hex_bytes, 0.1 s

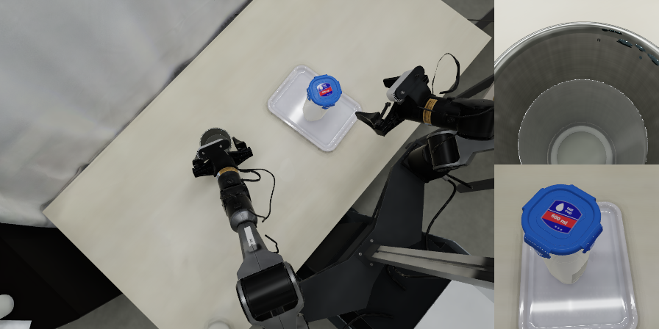R 295 702 281, -52 72 46, 66 0 75, 99. L -88 874 204, -27 68 68, 93 0 37, 98. Camera 965, -1 98 18, 100 1 0

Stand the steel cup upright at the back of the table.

8008008008008008000007FB7FE80480080080000A
